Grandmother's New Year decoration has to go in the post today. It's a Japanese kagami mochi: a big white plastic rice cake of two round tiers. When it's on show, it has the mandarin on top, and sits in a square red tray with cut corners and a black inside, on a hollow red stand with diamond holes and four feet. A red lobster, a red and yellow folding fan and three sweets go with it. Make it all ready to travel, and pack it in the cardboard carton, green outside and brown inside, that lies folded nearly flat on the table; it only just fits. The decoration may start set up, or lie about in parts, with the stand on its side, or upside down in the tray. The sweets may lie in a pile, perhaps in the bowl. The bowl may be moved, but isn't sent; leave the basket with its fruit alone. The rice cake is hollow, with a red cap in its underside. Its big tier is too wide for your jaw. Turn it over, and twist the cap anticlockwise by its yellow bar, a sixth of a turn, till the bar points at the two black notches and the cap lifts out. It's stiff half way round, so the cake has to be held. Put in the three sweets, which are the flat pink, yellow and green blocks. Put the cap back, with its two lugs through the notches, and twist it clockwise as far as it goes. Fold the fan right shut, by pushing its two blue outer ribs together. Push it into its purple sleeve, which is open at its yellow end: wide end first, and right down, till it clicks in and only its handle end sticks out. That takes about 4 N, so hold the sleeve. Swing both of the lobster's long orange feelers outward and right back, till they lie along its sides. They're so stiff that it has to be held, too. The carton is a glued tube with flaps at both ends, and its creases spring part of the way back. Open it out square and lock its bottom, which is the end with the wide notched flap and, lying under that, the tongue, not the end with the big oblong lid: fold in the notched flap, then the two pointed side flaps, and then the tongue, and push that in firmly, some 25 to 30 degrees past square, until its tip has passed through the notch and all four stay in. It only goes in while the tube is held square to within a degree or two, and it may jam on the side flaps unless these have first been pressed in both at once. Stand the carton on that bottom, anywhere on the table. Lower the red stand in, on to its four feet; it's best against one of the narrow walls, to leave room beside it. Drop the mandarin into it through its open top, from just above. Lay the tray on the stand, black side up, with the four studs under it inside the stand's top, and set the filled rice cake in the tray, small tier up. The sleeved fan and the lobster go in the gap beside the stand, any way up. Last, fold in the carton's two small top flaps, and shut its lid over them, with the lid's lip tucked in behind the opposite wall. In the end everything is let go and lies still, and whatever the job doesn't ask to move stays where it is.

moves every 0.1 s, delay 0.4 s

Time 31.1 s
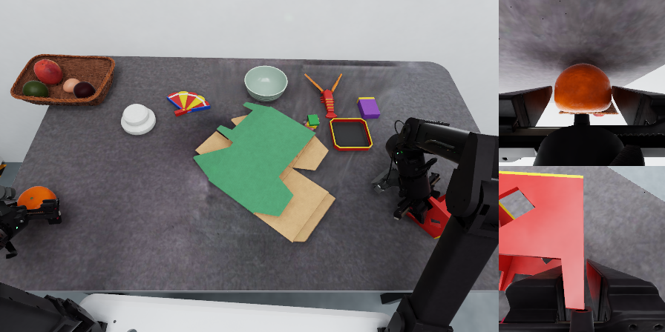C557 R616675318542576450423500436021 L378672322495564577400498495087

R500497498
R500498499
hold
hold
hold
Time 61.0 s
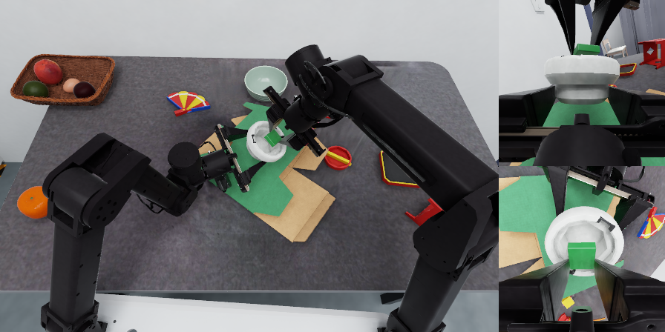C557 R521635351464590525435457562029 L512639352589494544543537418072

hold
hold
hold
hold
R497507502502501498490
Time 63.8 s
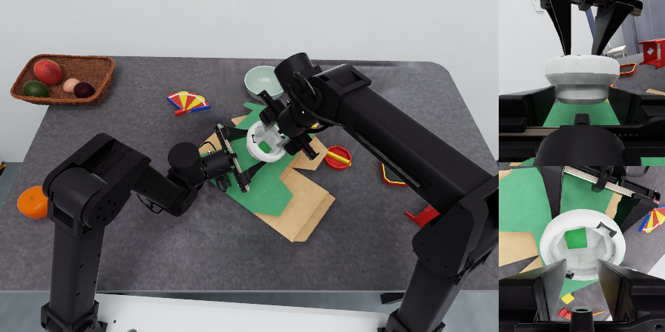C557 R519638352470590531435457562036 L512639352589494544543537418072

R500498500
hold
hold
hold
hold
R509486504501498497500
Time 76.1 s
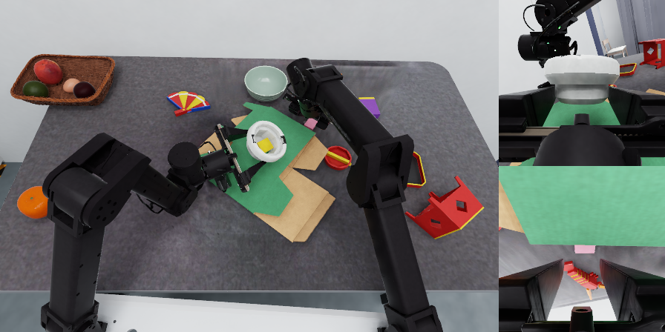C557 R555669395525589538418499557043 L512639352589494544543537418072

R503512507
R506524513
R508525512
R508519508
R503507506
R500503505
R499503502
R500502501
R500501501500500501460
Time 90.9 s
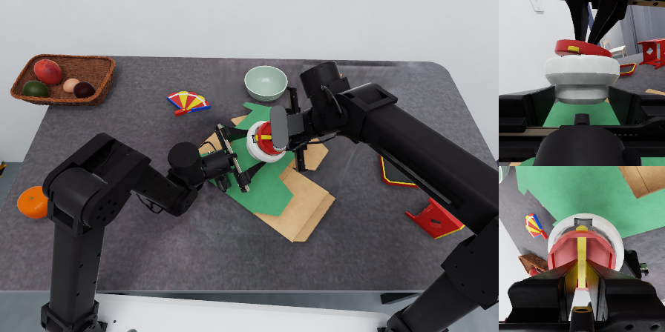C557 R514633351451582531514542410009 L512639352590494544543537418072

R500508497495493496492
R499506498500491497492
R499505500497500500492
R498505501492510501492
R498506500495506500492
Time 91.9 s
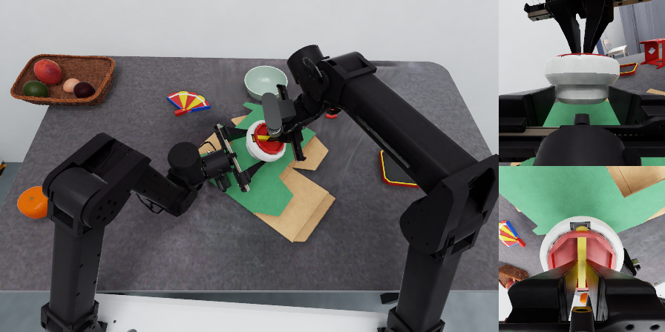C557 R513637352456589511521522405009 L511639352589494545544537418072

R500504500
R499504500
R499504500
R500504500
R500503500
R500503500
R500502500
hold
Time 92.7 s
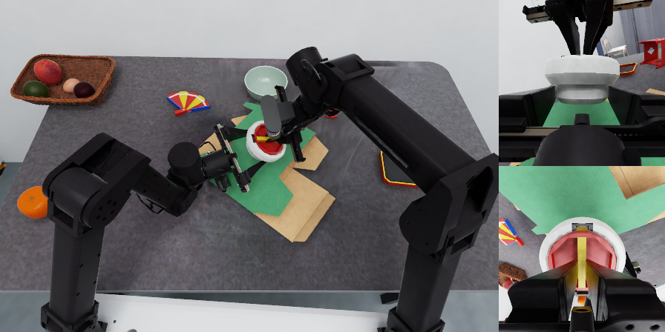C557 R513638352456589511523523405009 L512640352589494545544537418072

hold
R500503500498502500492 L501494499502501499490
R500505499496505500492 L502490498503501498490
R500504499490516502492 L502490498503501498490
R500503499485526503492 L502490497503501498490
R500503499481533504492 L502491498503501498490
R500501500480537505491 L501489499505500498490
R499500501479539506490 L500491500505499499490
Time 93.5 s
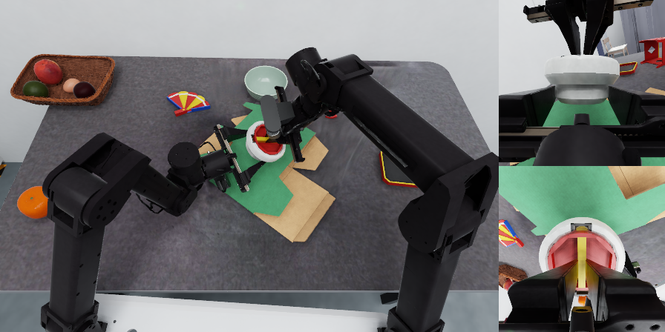C557 R512638352456589510520521404009 L511640352589495545544537418072

R499498502479541507488 L500493501505498499490
R499498502479542507486 L499495502504498500490
R499497503479542507484 L499496503504497500490
R499497504481539507482 L499496504504496500490
R499497505483535507481 L499495505505496500490
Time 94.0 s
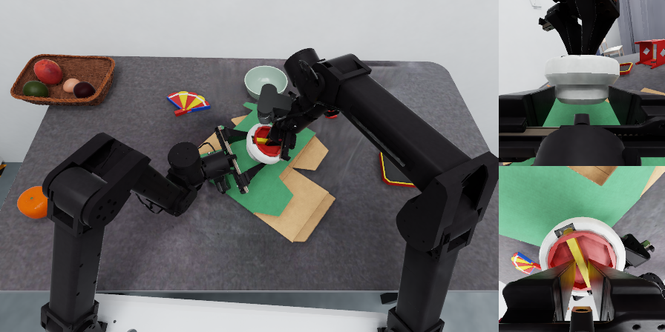C557 R513639352456590508480498402016 L512641351590496543541534415072

R499497505488526506480 L499495505505496500490
R500497506493517504480 L498494505505496500490
R501497506495513504490 L498494505505496500490
R501497506496512504490 L498494505505496500490
R501497506496511503490 L498494505505496500490
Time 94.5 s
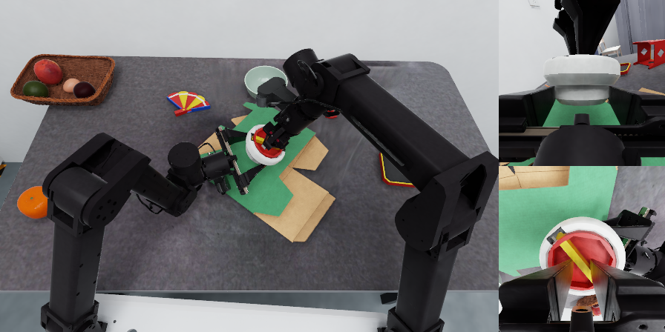C557 R514640352456589506442477422021 L512641351591496542540533415072

R501497506496511503490 L498495504505496500490
R501497505496510503490 L499496503503498499490
R502499504497509502490 L499497502
R502499503498507501490 L499497501
R502500503499505500490 L500498500
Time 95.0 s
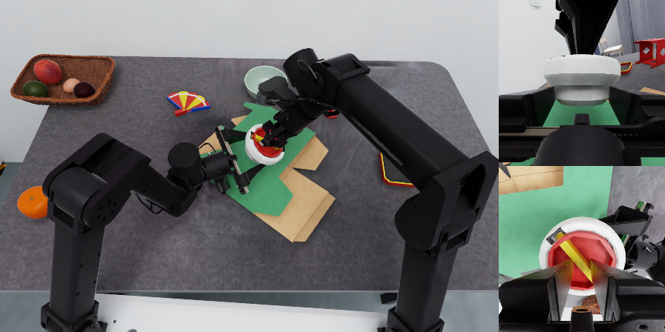C557 R514640352455589506438474426021 L512641351590496543542535416072

R502500503500503499490 L500498500
R502500502
R502501502
R502501502
R502501501
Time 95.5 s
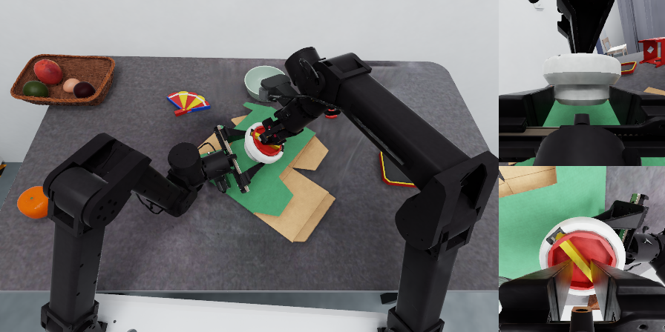C557 R514639353452588506434469431021 L511640352589495545544537418072

R502501501
R502501501
R502501501
R502501501
R502501501
R501500501506490498514
R501500500511481497505
R500500498516471495500
R499501493518463493500 L503505496497503501490
R499501492520460492500 L503506496496503501490
R498501491520459493500 L502505496496503501490
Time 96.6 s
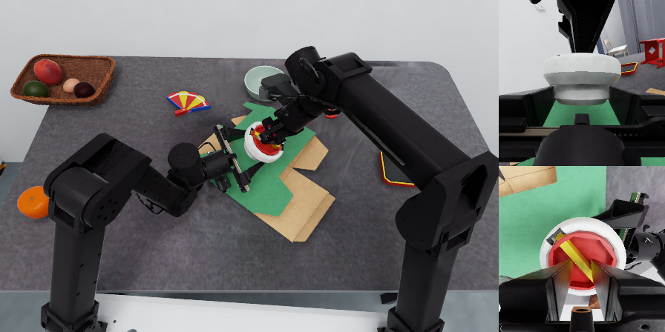C557 R514639354453588508434471431026 L511639352588493546545538419072

R497500491513469495500 L501505498497502501490
R495500491507480498500 L500504500
R495500491503487499500 L500503501
R495500491503488499500 L499503501
R495500491502488499500 L499502501
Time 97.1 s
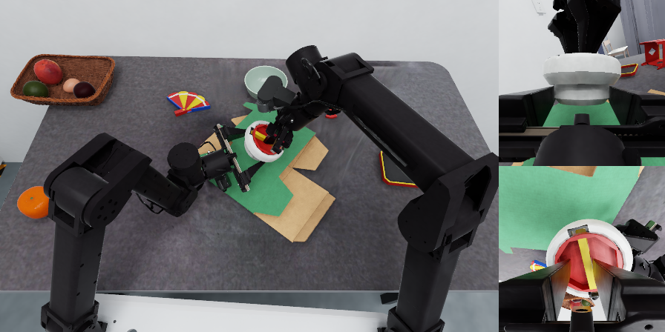C557 R514638354455589511465494407026 L511639352589493545544538419072

R495499491502489500500 L499502501
R495499491501490500500
R495499493501492501500 L499501501
R496499493500494501500 L499501502
R496499494499496501500 L498501502
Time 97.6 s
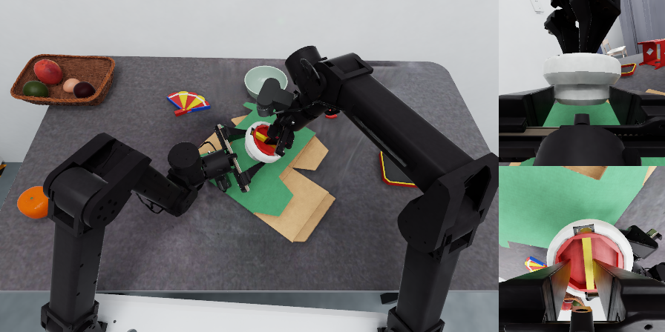C557 R514638354456589511471498404026 L512639352590494544543537418072

R496499495 L499501502
R497499497 L499501502
R498499500
hold
hold
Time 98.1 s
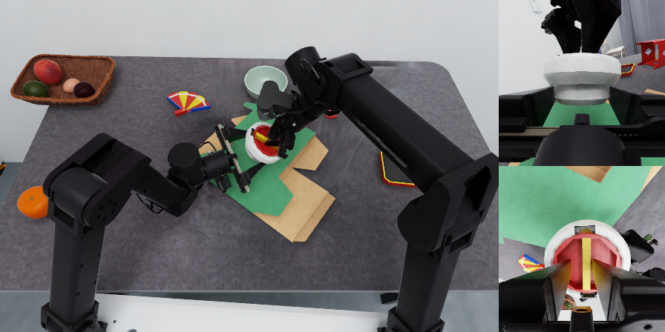C557 R513638353456590509478499403026 L512640351590494543542537417072

hold
hold
hold
hold
R501500499500499502492
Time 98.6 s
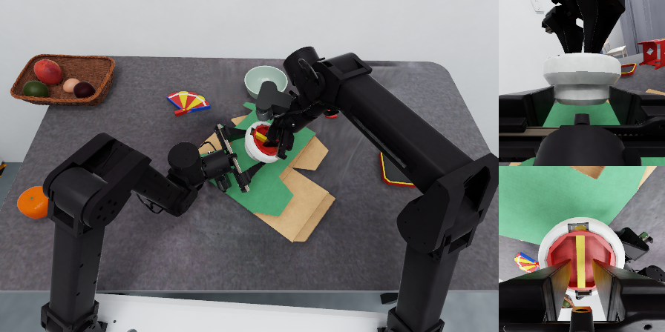C557 R512638352455589508479498402026 L512639352589494544543537418072

R501500499500498504492
R501500500500499503478
R501499501501500502481
R500499499500500501492
R499499499500500501492
R499499499500500501492
R499501499500499500492 L501496500501500499490
R498503499500498500492 L501492499503500499490
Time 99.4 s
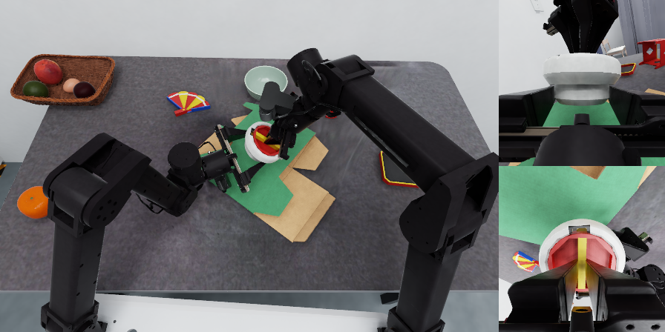C557 R513638352452588507480497402009 L512640352590494544543537418072

R498503499 L501491499503501499490
R498504499 L502491498503501498490
R499504499497504501492 L502491498503501498490
R499503499494509501492 L502491499503501498490
R499503499489517502492 L502491498503501498490
R499504499486522502492 L501491498503501498490
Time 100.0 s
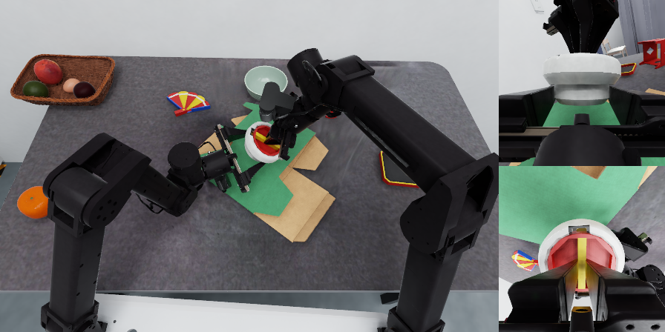C557 R513638352452588507481498402009 L512640352589494544543537418072

R499504499489515501492 L502491498503501498490
R499504499494507500492 L502492499
R499505498497502500492 L501493499
R500506498 L502494498
R500506498 L502494498
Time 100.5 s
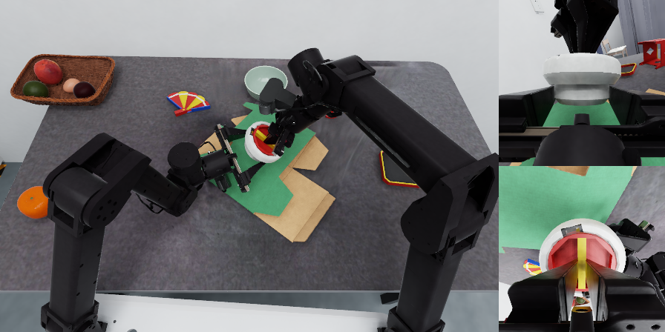C557 R513638352451587508463488408009 L512639352589493544543538418072

R500506498 L501494498
R499505498 L501495498
R499504499 L501494499
R500504499 L501494499
R500504498 L501495499
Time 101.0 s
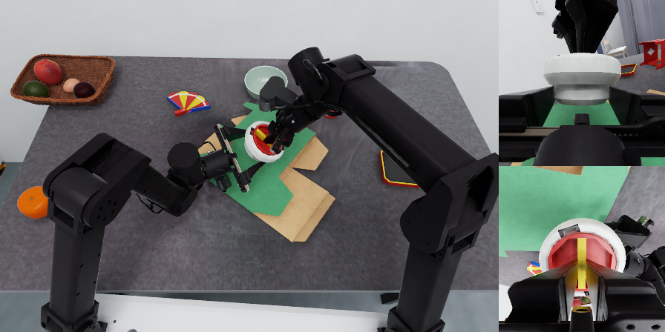C557 R513638352451587508460485409009 L512639352589493544544538418072

R499504499 L501495499
R499503499 L501495499
R499503499 L501495499
R500503499 L501495499
R500503499 L501496499
R499503499 L501496499
R500504499 L501496499
R500504499 L501497499
R500504499 L501497499
R500504499 L501497499
R500504499 L500497499
R500504499 L500498499
R500504499
R500505499
R500505499
R500504499493512500492 L500501500500500500490
R500503500486523502492 L500503500499500501490
R501503500483530503492 L499505501498499501490
R501502500482531503492 L499508501497499502490
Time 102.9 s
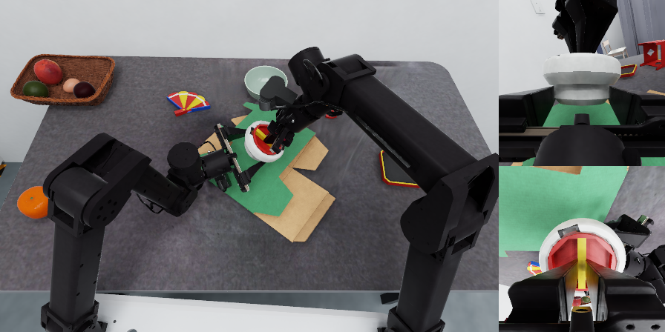C557 R513638352451587508460485410009 L512639352589493544544538418072

R501502501482531503492 L499509501497499502490
R502502501482530503492 L498510502497499503490
R502503501484527502492 L498511502497499503490
R502504501485524502492 L498511501497499503490
R502504501491515500492 L498511501497499503490
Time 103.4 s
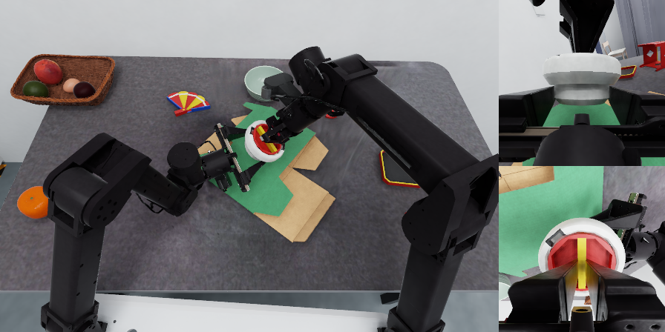C557 R514637352450586508433466434009 L512638351589492544544537418072

R502504501496507499492 L498511501497499503490
R502504502498505499492 L498511502497498503490
R501503502498504499492 L498510502498498503490
R501503502499503499492 L498509503498498503490
R501502502499503499492 L498508503498498502490
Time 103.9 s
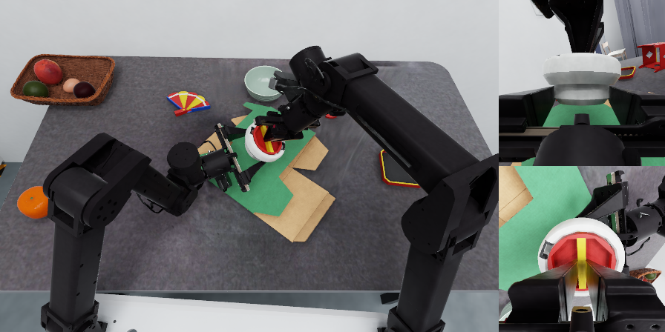C557 R514638352449586507418454466009 L512638351590492543543537418072

R501501502499503499492 L498507502499498502490
R501501501 L498506502
R502500501 L499505502
R502500501 L499504502
R502500501 L499504502
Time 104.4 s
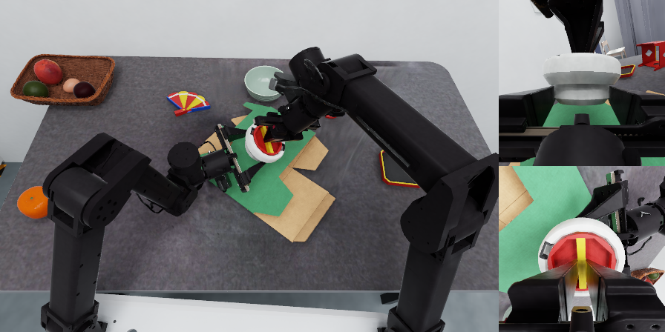C557 R514639352449586507417454468009 L512639351590493544543537417072

L499504501
L499503501
L499503501
L499503501
L499503501
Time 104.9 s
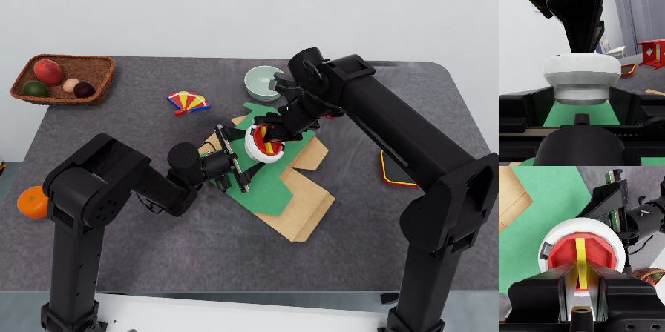C557 R514639352449586507417454469009 L512639351590493544543537418072

L499503501
L499503501
L499502501
L500502501
L500502501
L500502501
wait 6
R500499500501498500514
R500499500502496500505
R500499500504494500516
R499498502506492500511 L501501497497503499490
R504485500505493500507 L501501497497503499490
R510472499504495501500 L501501497498502500490
R518469507506497500500 L493489505503498503490
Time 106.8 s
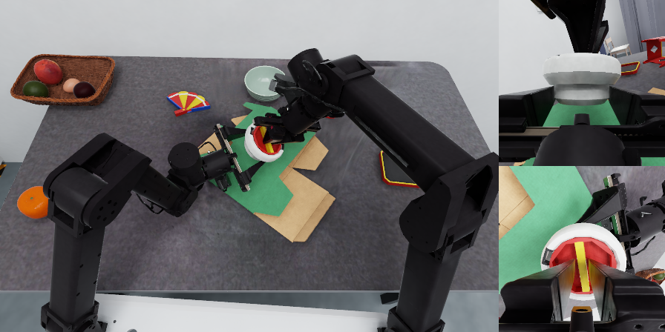C557 R515640351451587506416454471018 L511639352588493546545539420072

R524471515508498500500 L486477513507494507490
R527486528512500498500 L474478520514490512490
R528502538514502496500 L468488524517487516490
R531516550517505494500 L461498525519485521490
R532522556519506493500 L457501524521484524490
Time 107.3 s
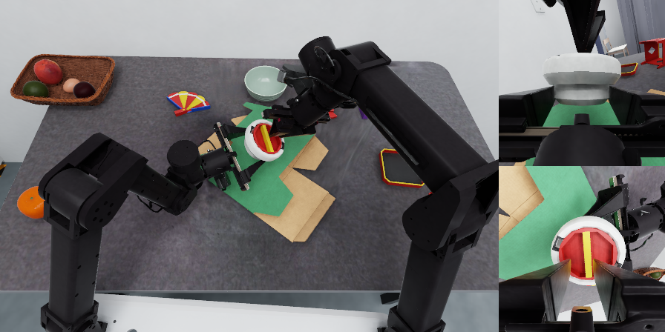C557 R520632353451587508416456468027 L511636353589494546544540420072

R537527561522507492509 L451504524523484528490
R540530562523508492509 L446506524523484532490
R545532561523510491511 L440510522523484537490
R548531559524511490507 L436511519524484540490
R547529553523510490506 L432515515522485544490
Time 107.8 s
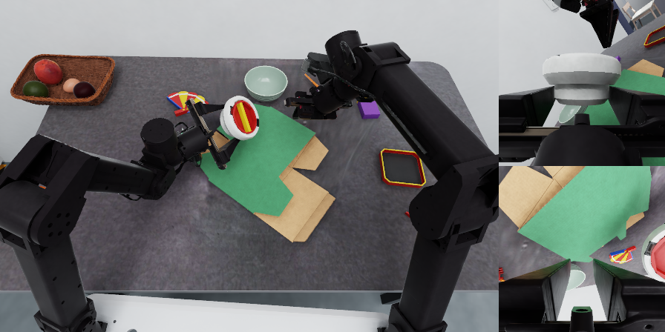C557 R536638371461587529409469472029 L495629362578500562542573447072

R546527548522510490500 L429516512520486547490
R540524542519509491500 L420520506518487555490
R534522538516507492500 L413524501516488561490
R523520535513504494500 L413528494510491563490
R515520533510502495500 L417529489506493563490
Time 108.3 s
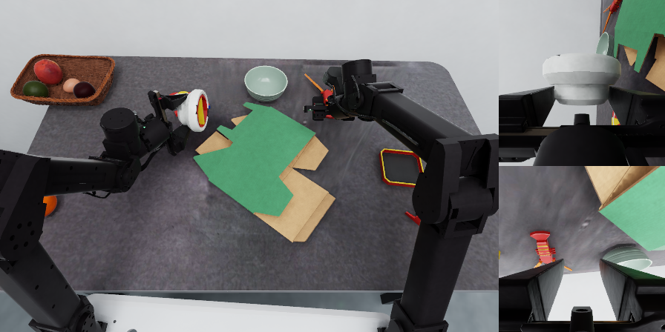C557 R559658394482579558402488486043 L467633371556513582498599485072

R507508522507499496500 L428530483501497557490
R502496512505498497500 L435530481497498552490
R500489509505497497500 L448529480495500544490
R500490508505497497500 L456528481494501538490
R500491506504498497500 L468527484494502528490
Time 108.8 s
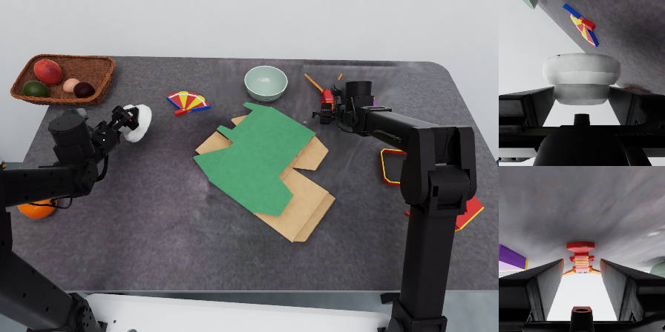C557 R572673407495571570400497497044 L428646370520532593421561496072

R500492506503498498500 L476525487495502521490
R500494504502498498500 L486522491497502514490
R499496502 L492520493498501509490
L496516496499501504490
L498513498
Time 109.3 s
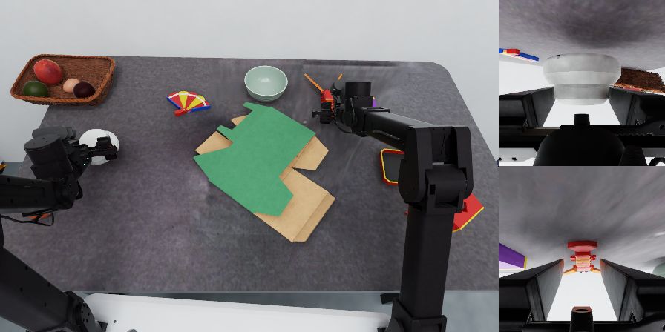C557 R572672409496569572400498496044 L406661361497544590400507494072

L499510499
L501509499
L501508499
L501507499
L501505499
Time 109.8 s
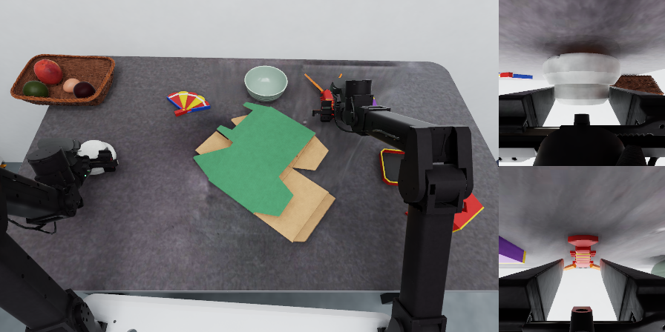C557 R572671410496568573400500495044 L402669359494546588400496495072

L501503499
L501503498500501500517
L501503498500501500517
L501502498500501500514
L501508496497500500500
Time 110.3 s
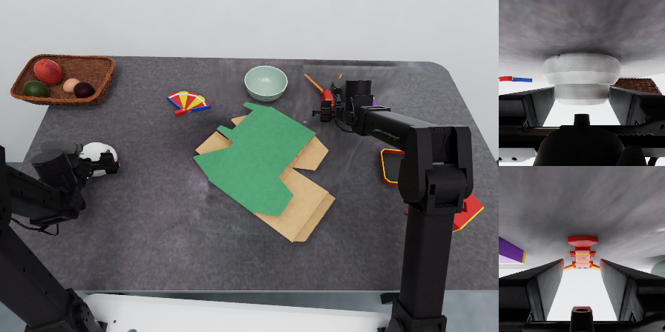C557 R572671409496569573400500495044 L402672359494546589400496495072

L501508496497500500500
L501506497
L500503498
hold
hold
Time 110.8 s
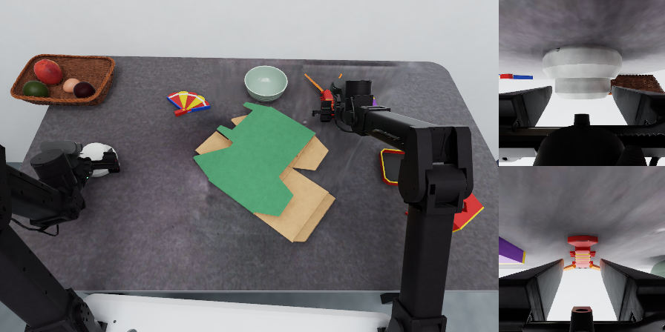C557 R572671409496569573400500495044 L402671360494544590400496496087

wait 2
R500508510
R500516519
R500520517
R501520510
R502512507 L508486493498504500500
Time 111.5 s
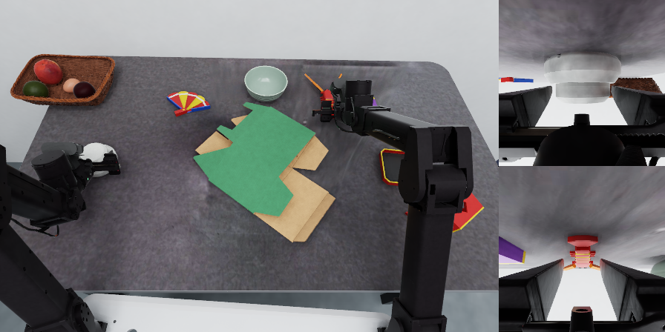C557 R572671410496568573400500494044 L402672359494546589400496496087

R502508505 L516473485496507500500
R502507502 L537472490491517500500
R502507500 L554484495486526501500
R502506500499500500460 L571491498483534502500
R502506500499500500460 L578491498482537503500
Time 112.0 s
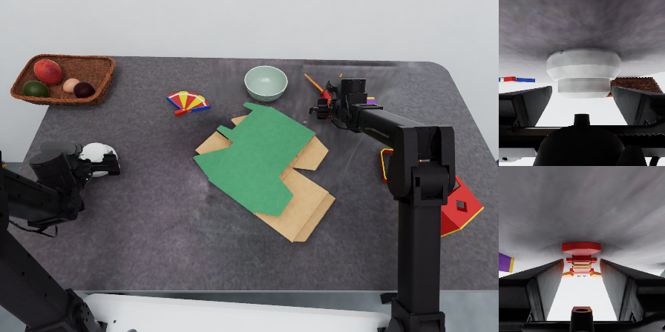C557 R572676417495567574400500494044 L403668357496547588400495498087

R502506500499501500470 L586488493483542505500
R502506499499501500478 L590486487484545506500
R502505499499501500478 L591487478485546507500
R501505499499501500478 L590486472487546508500
R500487496497497501490 L583488467491543508500
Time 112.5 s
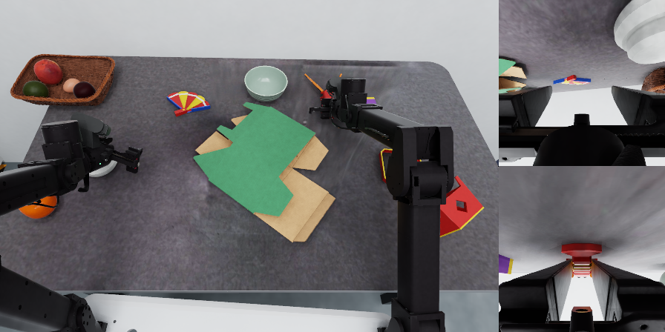C557 R572677417495568574400499494022 L430658356531564571410495543087

R498469493494494502490 L576489464493541508500
R488459476488483505490 L565493467495535508500
R479451463486473507490 L558497469497530507500
R467458445486462508490 L549505477499521505500
R460469430487456508490 L544509484500514503500
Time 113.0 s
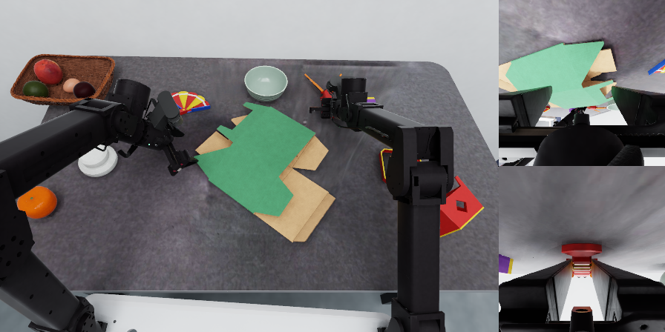C557 R572675416493571570400498492022 L473649346556580520467499595087

R452479420493450507490 L525506493500507502500
R449483416499447506490 L510501498
R451487418508447504490 L500498502
R453489420513448504490
R461490429516454505490
